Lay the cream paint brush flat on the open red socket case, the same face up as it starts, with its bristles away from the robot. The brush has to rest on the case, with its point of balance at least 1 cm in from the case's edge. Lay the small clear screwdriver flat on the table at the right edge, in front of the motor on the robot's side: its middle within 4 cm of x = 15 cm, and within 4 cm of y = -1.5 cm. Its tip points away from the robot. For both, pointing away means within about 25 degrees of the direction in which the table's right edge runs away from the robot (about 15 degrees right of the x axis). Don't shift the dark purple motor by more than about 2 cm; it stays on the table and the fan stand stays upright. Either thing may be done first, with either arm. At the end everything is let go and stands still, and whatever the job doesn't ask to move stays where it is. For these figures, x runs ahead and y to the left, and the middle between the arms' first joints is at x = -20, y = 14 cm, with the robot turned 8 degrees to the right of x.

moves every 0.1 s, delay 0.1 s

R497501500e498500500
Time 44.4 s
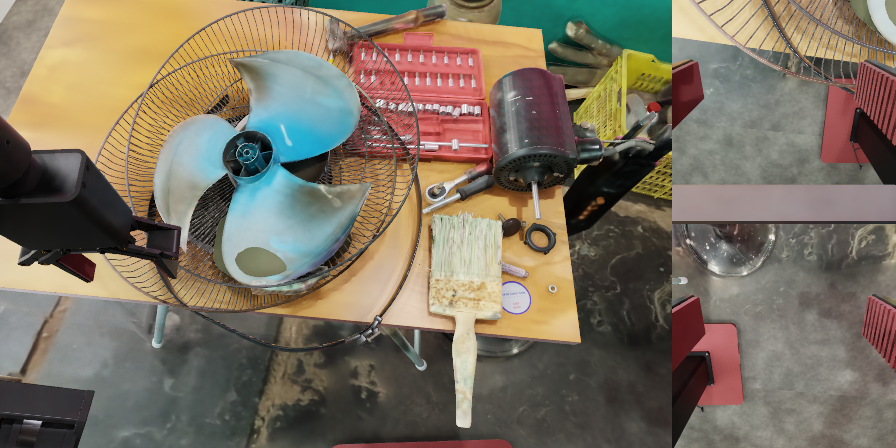C566 R674629319502600501600498504087e701596274 L449627294502600500600498506086e424600255

R488506498498502501500e493503500 L502501500
R476510498497503502500e486504502 L502501500
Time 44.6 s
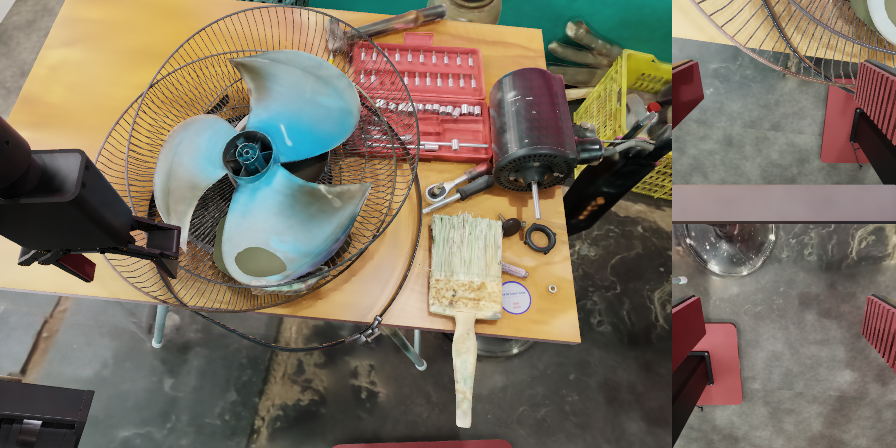C566 R673629319502600501600498504087e701596274 L449627294502600500600498506086e424600255

R464514497496503503500e480506503
R453517495496503503500e474507504
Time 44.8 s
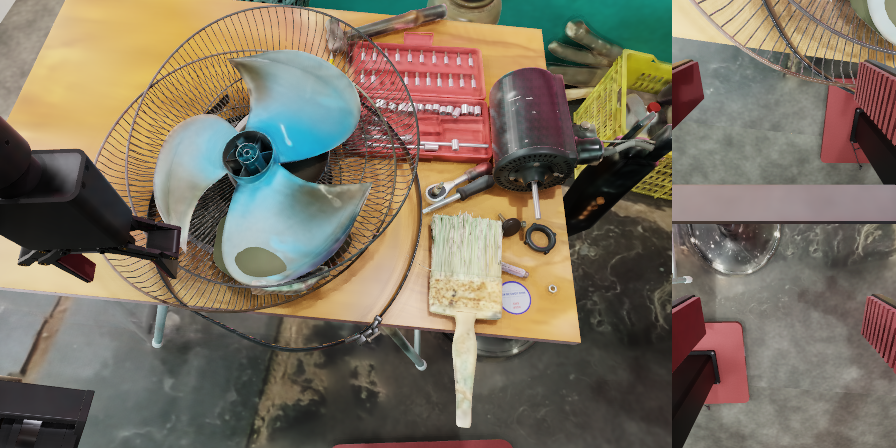C566 R667631319501600499600499502087e698596275 L449627294502600500600498506086e424600255

R443518493495504502500e468506505
R434518490495504502500e462504506
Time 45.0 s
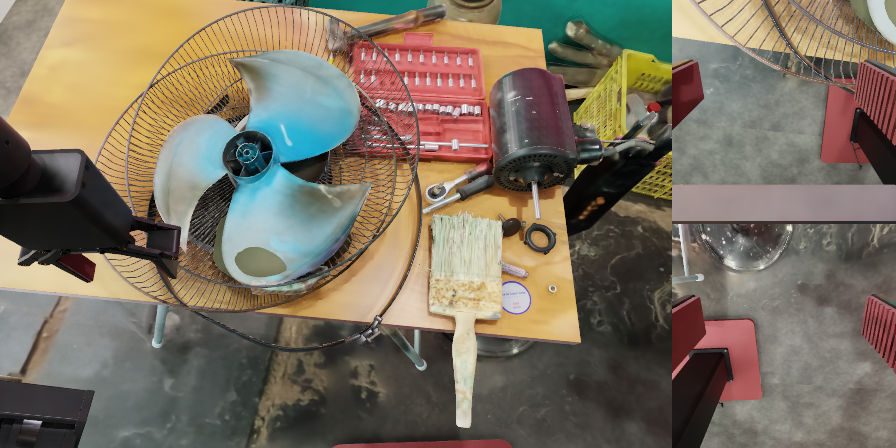C566 R657634318500600497600500498087e692597276 L449627294502600500600498506086e424600255

R427517487496503501500e457503505
R421516482496502499500e453501505
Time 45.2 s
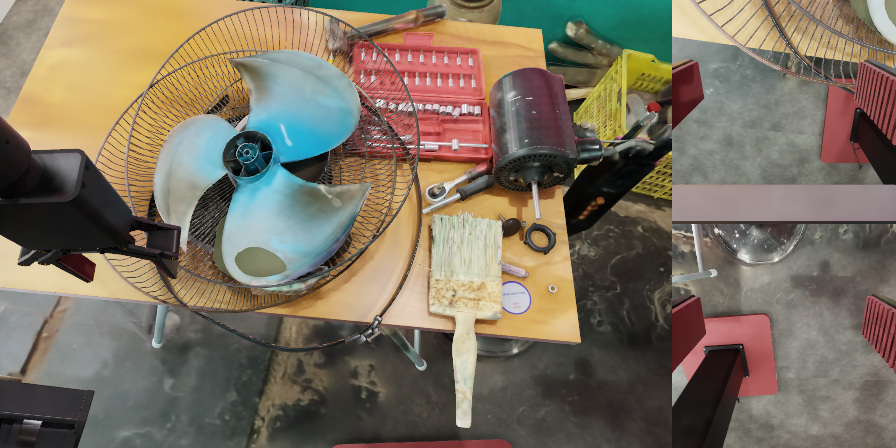C566 R643638316499600494600501494087e684598277 L449627294502600500600498506086e424600255

R417514477497501498500e450497505
R417511473500501497500e449494503
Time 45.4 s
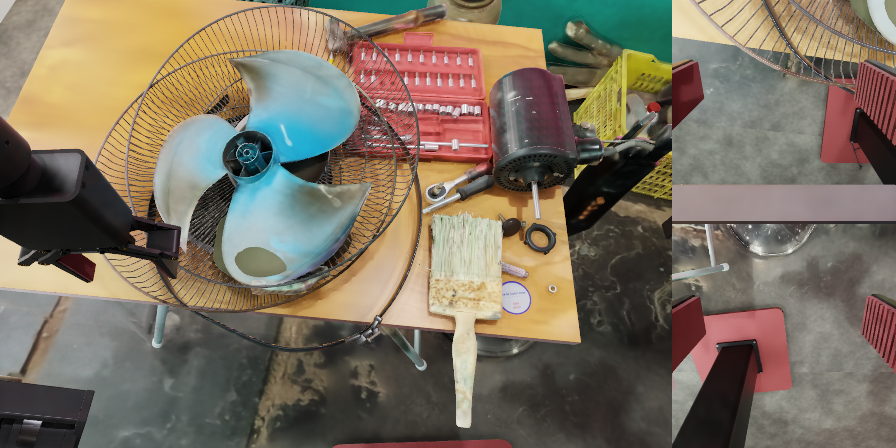C566 R627641312500600492600499491087e674598278 L449627294502600500600498506086e424600255

R419510469502500495500e447492501
R423508466505499494500e447489499
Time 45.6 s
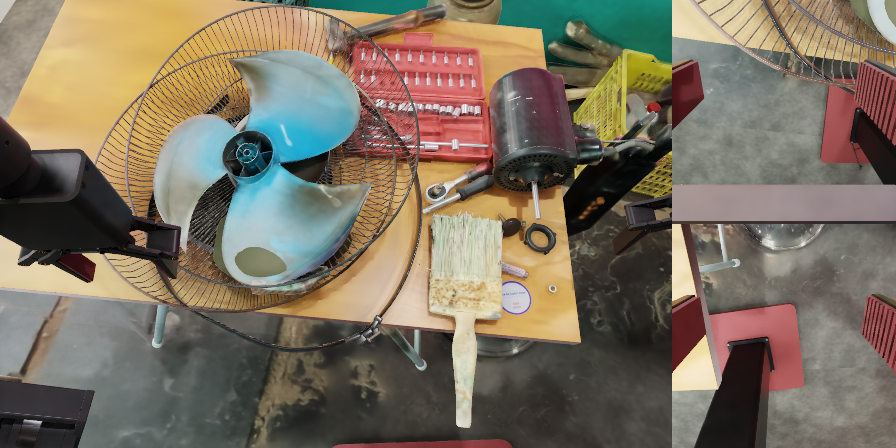C566 R611643307503600493599496489087e664596278 L449627294502600500600498506086e424600255

R427505466508498495500e449486497
R432503466511498495500e451484496
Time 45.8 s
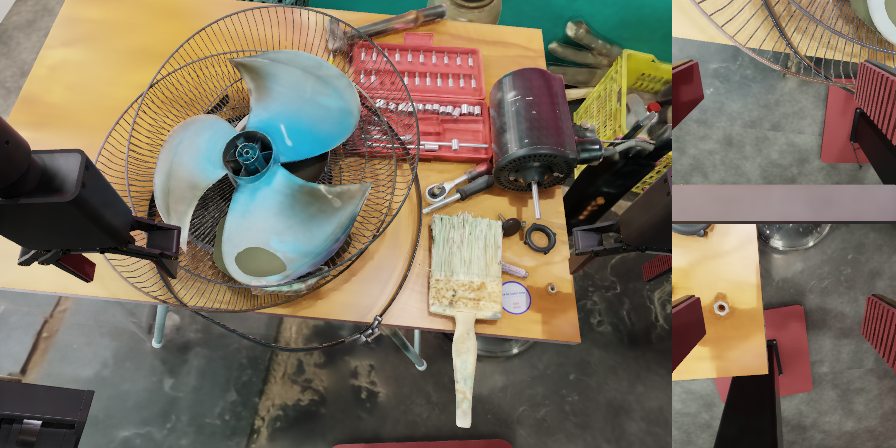C566 R596645300507600499599492488087e653593278 L449627294502600500600498506086e424600255

R439501468513498496500e453481494
R446500471515498497500e456481492
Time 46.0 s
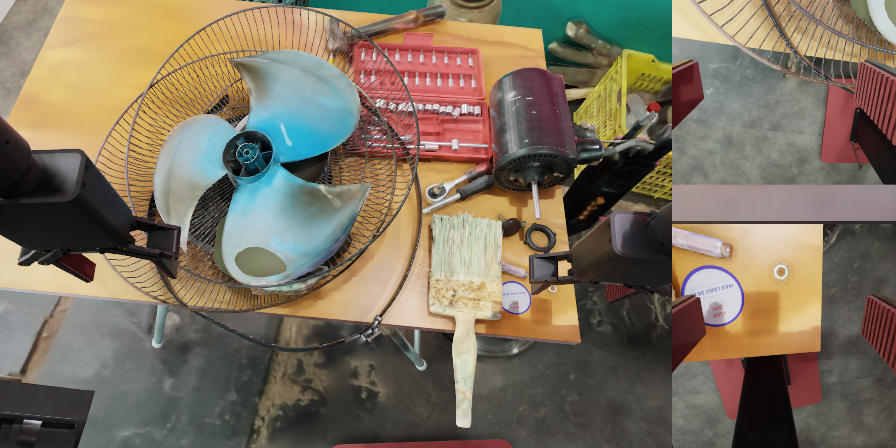C566 R580645292511599511599490487087e641589276 L449627294502600500600498506086e424600255

R454499476517498498500e460480491
R459498480517497499500e463481490
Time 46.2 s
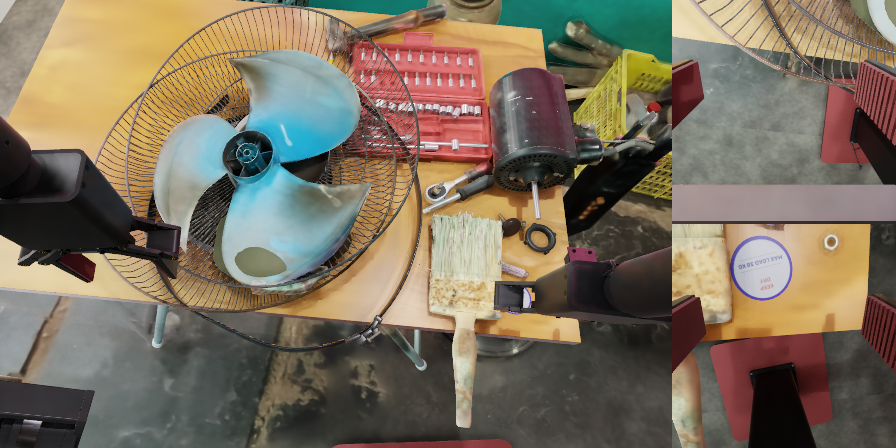C566 R572645289512597520599490486087e635586275 L449627294502600500600498506086e424600255

R464497484517498500500e467482489
R469496488516498501500e472483490
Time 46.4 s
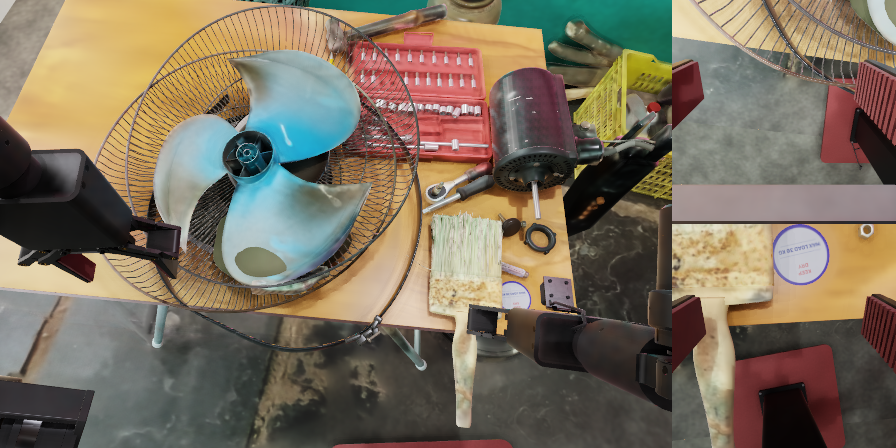C566 R565645285512594533599492486087e628582273 L449627294502600500600498506086e424600255

R474496490513497502500e477486491
R480496493511498502500e483489492
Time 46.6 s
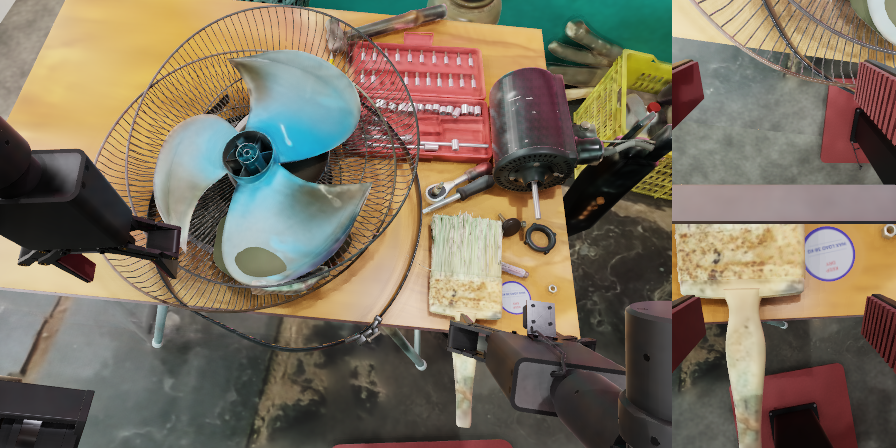C566 R557643283509588546599496487087e622577271 L449627294502600500600498506086e424600255

R485497494508499502500e487492493
R491499495504499501500e493495496
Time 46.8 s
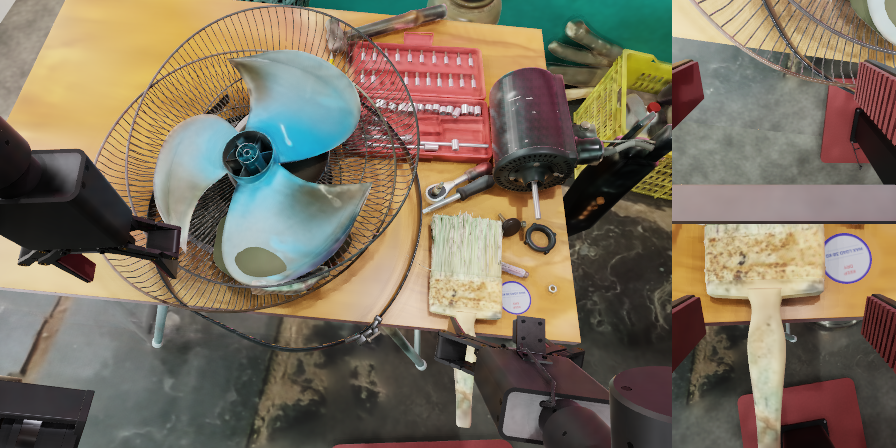C566 R555643283508586551599498487087e620576270 L449627294502600500600498506086e424600255

R496500496e497499498
R499501497
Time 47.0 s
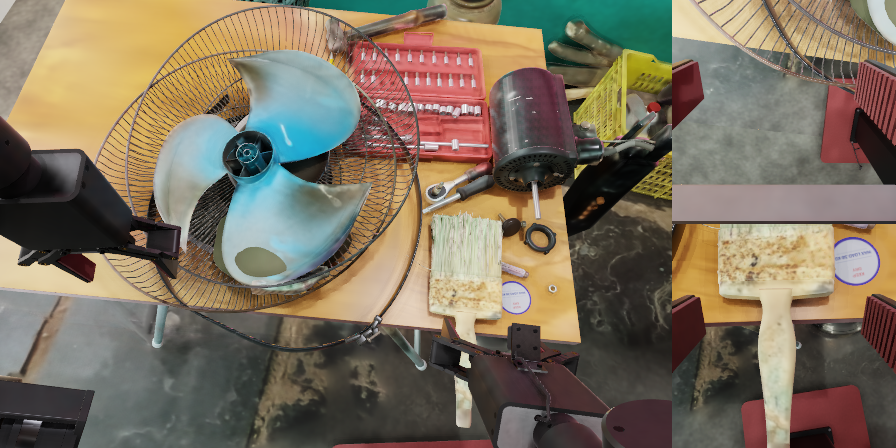C566 R554642283507584553599499488087e618575269 L449627294502600500600498506086e424600255

R500501497
R500502497
R500502497
R500501497
R500501498
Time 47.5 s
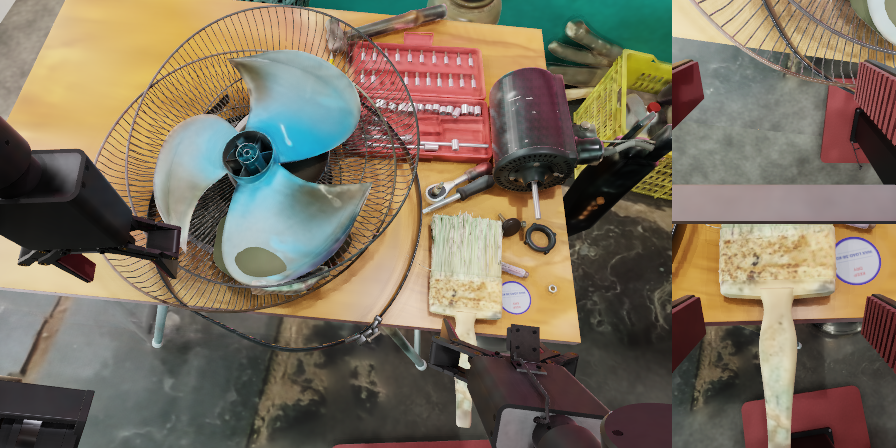C566 R553642283507584554599499488087e618575269 L449627294502600500600498506086e424600255

hold
hold
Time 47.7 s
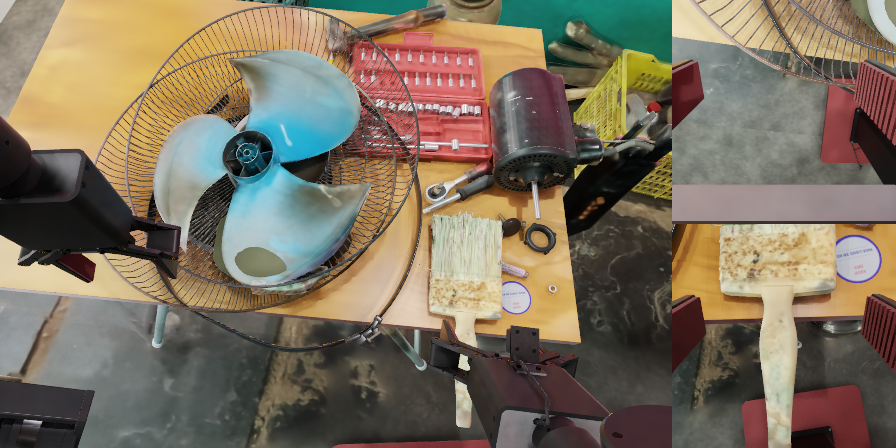C566 R553642282507584553599499488087e618575269 L449627294502600500600498506086e424600255

hold
R499506500500500500471
R499512501500500501471
R499514501500500500479
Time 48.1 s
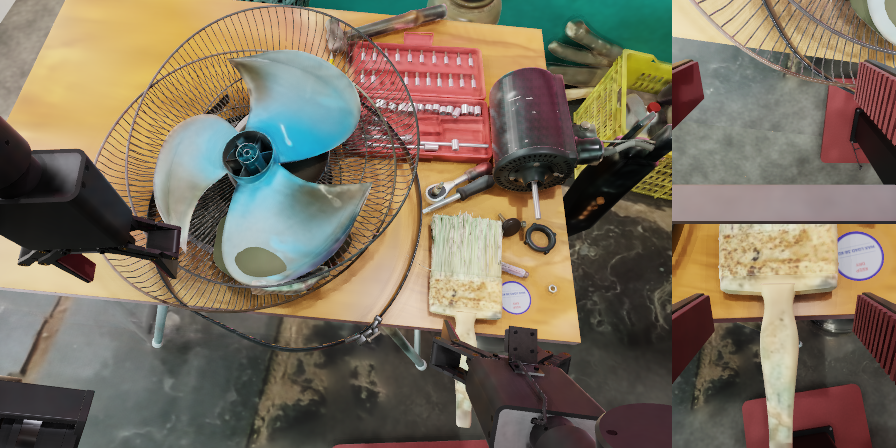C566 R553644282507584553599499488069e618575269 L449627294502600500600498506086e424600255

R500514501
R501514502500500500506
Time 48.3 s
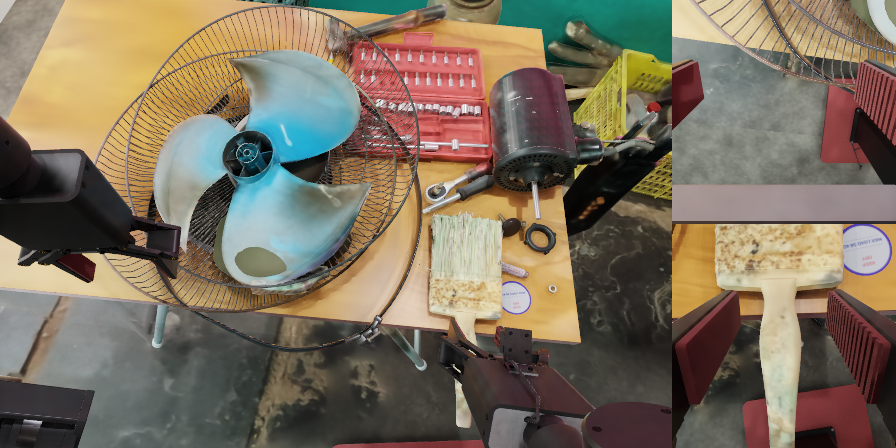C566 R553647282507584553599499488054e619577268 L449627294502600500600498506086e424600255

R500513501e501498503
R500513501e500496502
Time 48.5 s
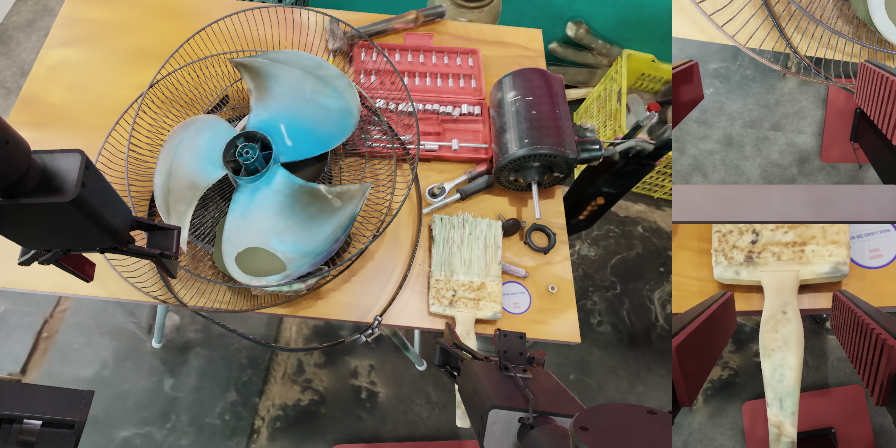C566 R553650282506585553599500488057e619577268 L449627294502600500600498506086e424600255

R500511502
R500509502500500500493
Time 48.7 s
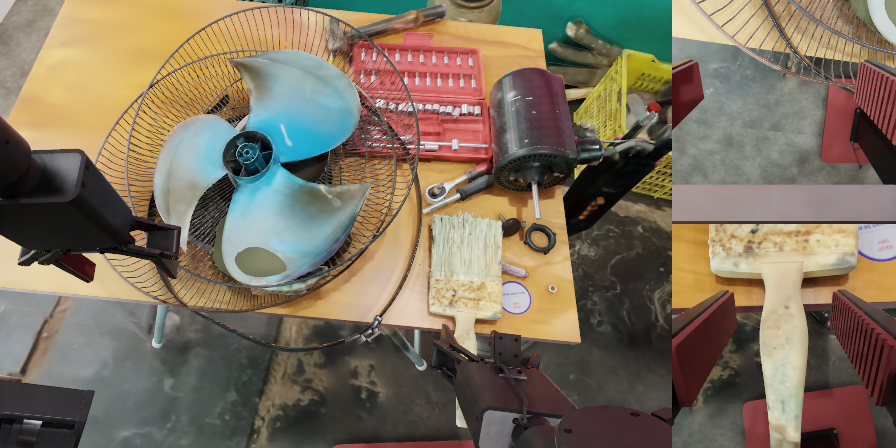C566 R552652283506584553599500489057e619577268 L449627294502600500600498506086e424600255

R500508502500500500493
R500506501500500500495
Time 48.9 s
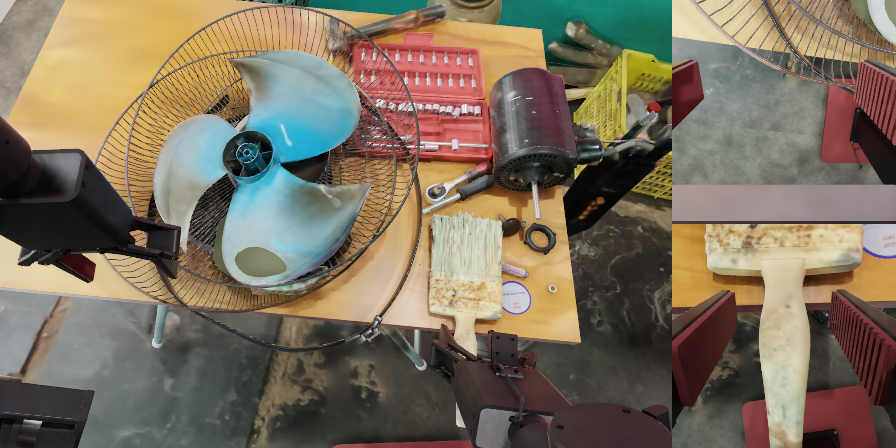C566 R552654283506585553599500489049e619577268 L449627294502600500600498506086e424600255

R500503500500500500460
R500501500500500500460
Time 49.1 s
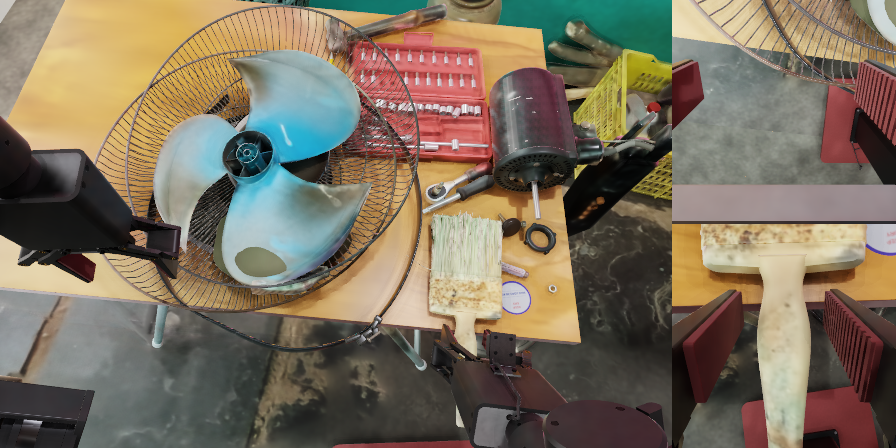C566 R552655283506585553599500488043e619578268 L449627294502600500600498506086e424600255

R500500500500500500463
R500500500500500500468
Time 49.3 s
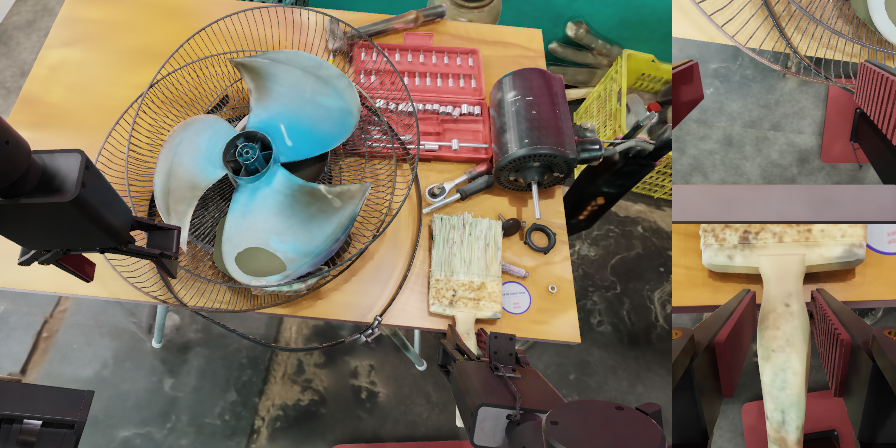C566 R552655283506585553599500488032e619578268 L449627294502600500600498506086e424600255

R500500500500500500468
R500500501500500500468
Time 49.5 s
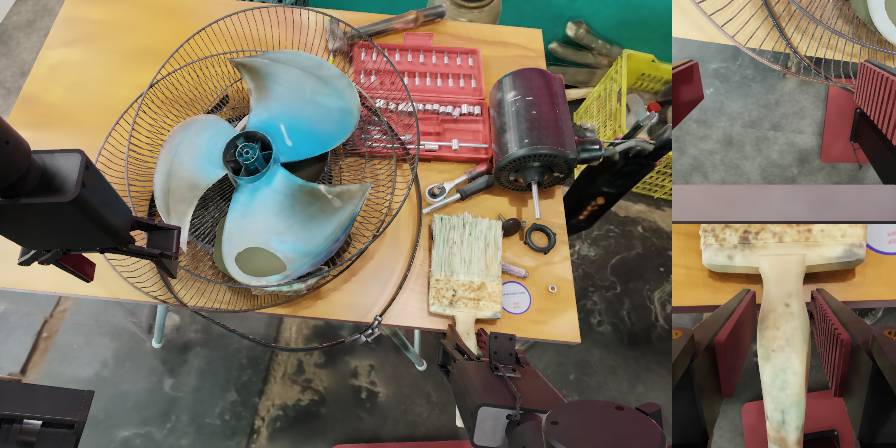C566 R552655283506585553599500489032e619577268 L449627294502600500600498506086e424600255

R500494500
R500488500
R500486500e497488505
R500485500e496486506
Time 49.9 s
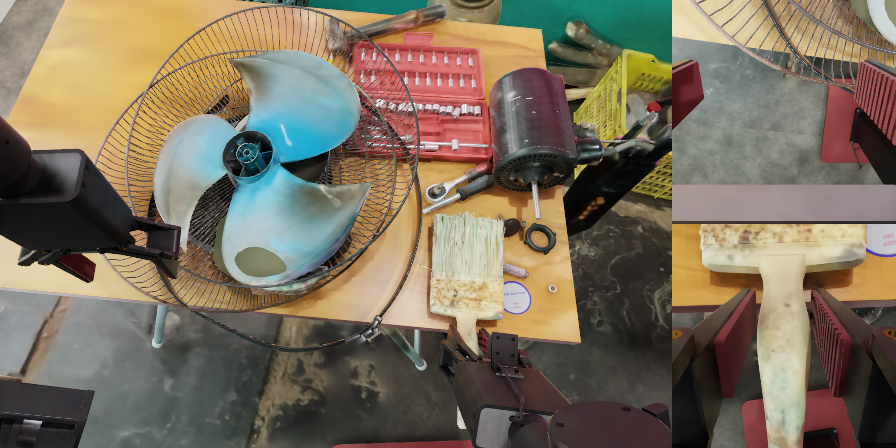C566 R552653283506585553599500488032e619576269 L449627294502600500600498506086e424600255

R500484501
R500491501
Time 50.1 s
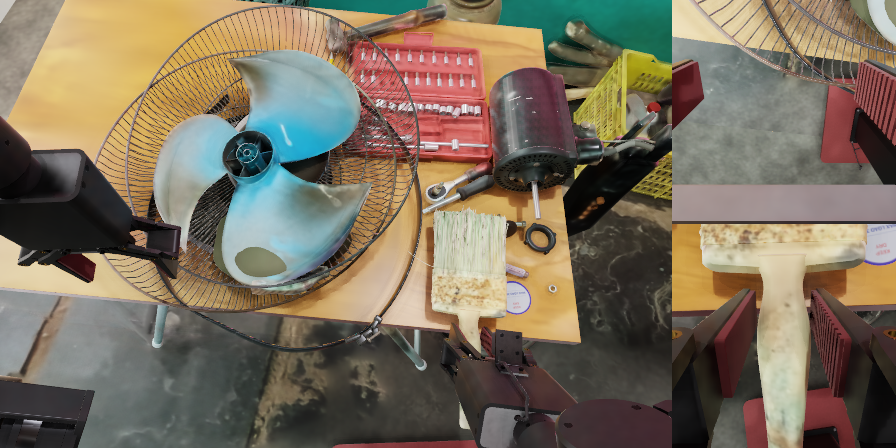C566 R552650282506585552599500489032e618574270 L449627294502600500600498506086e424600255

R499497501
hold
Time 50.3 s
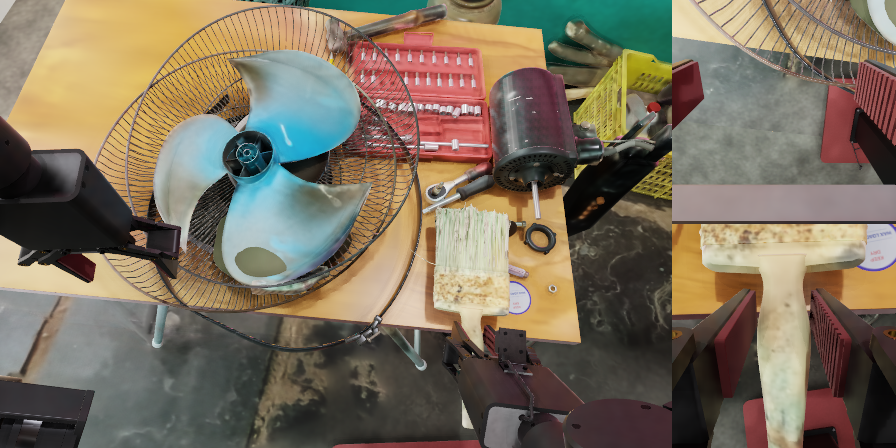C566 R552648283506585553599500489032e618573270 L449627294502600500600498506086e424600255

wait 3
R501492509501499500490e503497505
R503472532502495499490e512489517
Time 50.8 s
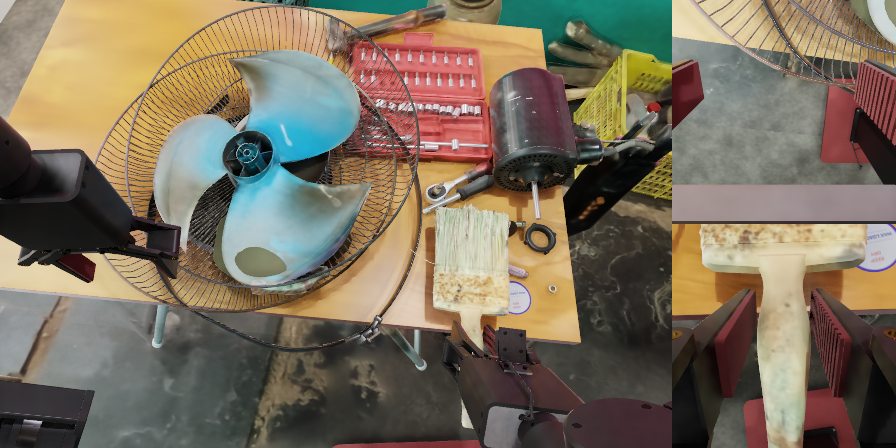C566 R552648283506585553599500489032e619572271 L449627294502600500600498506086e424600255

R505447557504491500490e523480529
R509431570507491501490e530474534
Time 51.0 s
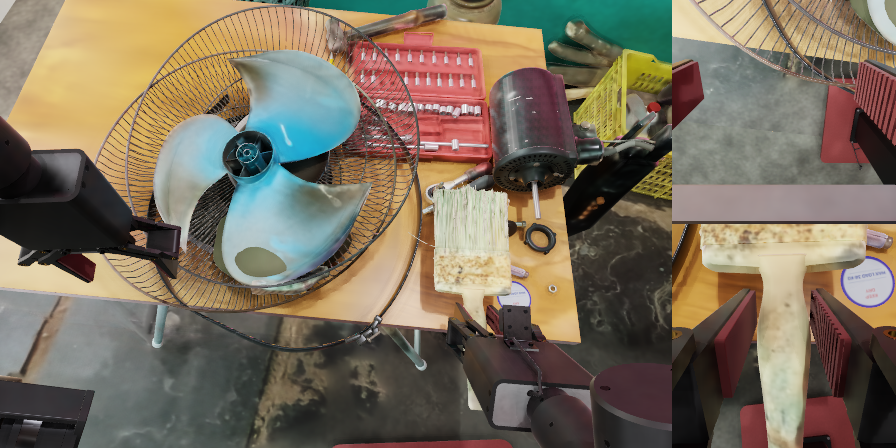C566 R553637294503583555600499497032e623568277 L449627294502600500600498506086e424600255

R512430565508493501490e529473530
R510450543506495501490e520481519
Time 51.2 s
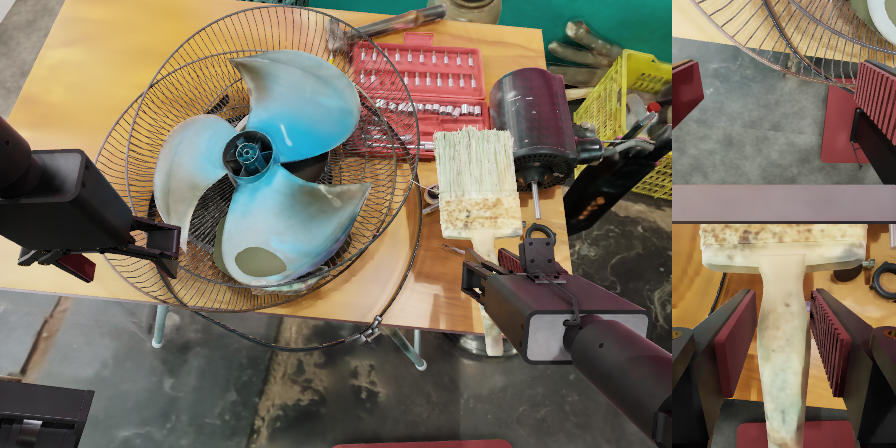C566 R554626305499581559600499502032e627565282 L449627294502600500600498506086e424600255

R505478518503499501490e509492508
R502495504
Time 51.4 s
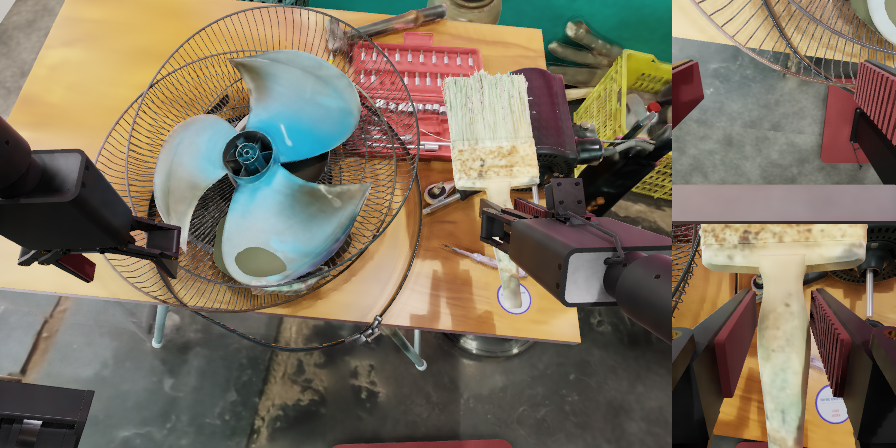C566 R556617314497578562600500504032e631561286 L449627294502600500600498506086e424600255

hold
hold
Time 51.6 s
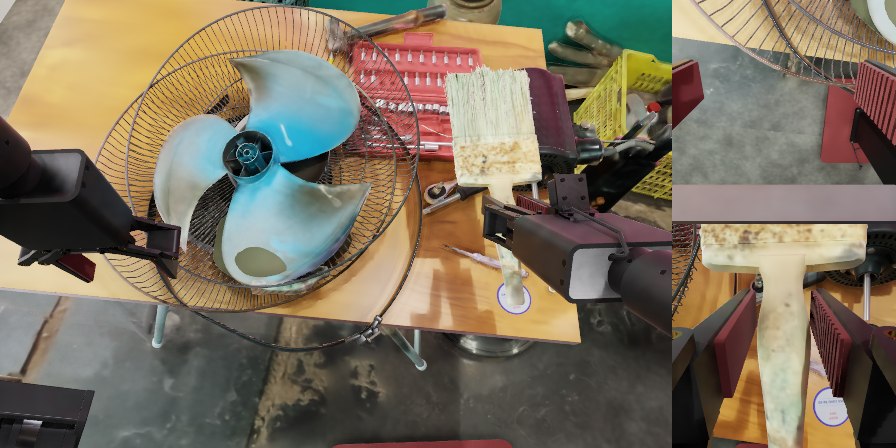C566 R556616314497578562600500505032e631561286 L449627294502600500600498506086e424600255

hold
R496499504e500500500
R486496517499500502490e497502498
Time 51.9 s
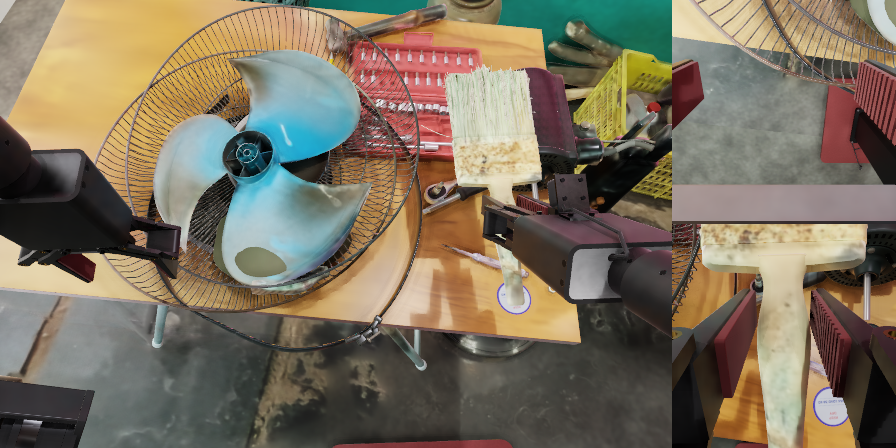C566 R556616314498578562600500504032e631561286 L449627294502600500600498506086e424600255

R477492534498501505490e495505496
R473492549497502506490e492508494
